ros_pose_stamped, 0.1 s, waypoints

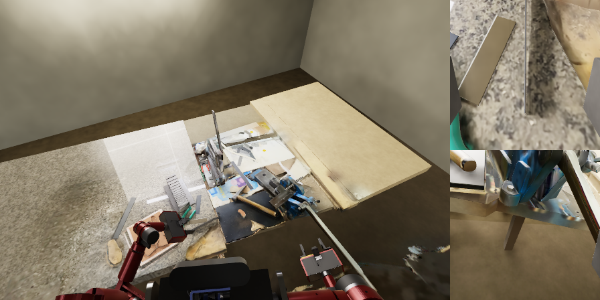R 294 -425 129, 93 2 -36, 13 -95 29, 78. L 457 151 87, 31 -64 -70, -92 -39 -5, 60. Camera -94 -40 1230, 68 -2 -73, -7 -100 -4
right_pose: {position: {x: 0.2941, y: -0.4255, z: 0.1287}, orientation: {x: 0.814, y: 0.137, z: 0.558, w: 0.082}}
right_gripper: {position: 0.0780}
left_pose: {position: {x: 0.4569, y: 0.1511, z: 0.0873}, orientation: {x: 0.765, y: -0.516, z: 0.333, w: 0.195}}
left_gripper: {position: 0.0601}

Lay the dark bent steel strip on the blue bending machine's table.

right_gripper: {position: 0.0775}
left_pose: {position: {x: 0.4558, y: 0.1540, z: 0.0854}, orientation: {x: 0.766, y: -0.515, z: 0.330, w: 0.198}}
left_gripper: {position: 0.0603}
